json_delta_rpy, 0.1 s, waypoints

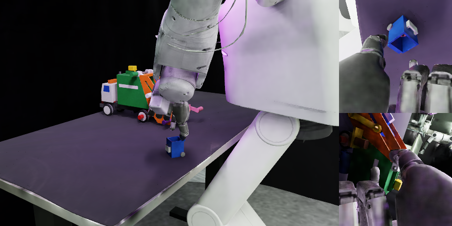R 484 -112 183, -49 69 -54, -82 -14 56, 29, tips -40 -76 199, -36 -111 197, -18 -75 99, 1 -78 91, 19 -87 80. L 209 247 68, 10 -7 -99, 83 -55 12, 57, tips -50 64 200, -49 130 201, -17 75 101, 3 76 93, 21 82 84. Camera -227 922 338, 54 -80 -26, -83 -56 0

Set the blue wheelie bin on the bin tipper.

{"right": {"position": {"x": -0.2, "y": -0.3, "z": -0.3}, "rotation": {"roll": 0.0, "pitch": 0.1, "yaw": 0.0}, "grip": 0.34, "thumb": {"thumb_x": 0.3, "thumb_y": -0.8, "thumb_z": -0.3}, "index": {"index_x": 0.3, "index_y": 0.8, "index_z": -0.3}}, "left": {"position": {"x": 0.0, "y": -0.2, "z": -3.9}, "grip": 0.62, "thumb": {"thumb_x": 0.4, "thumb_y": 1.0, "thumb_z": -0.1}, "index": {"index_x": 0.6, "index_y": -1.4, "index_z": -0.1}}}
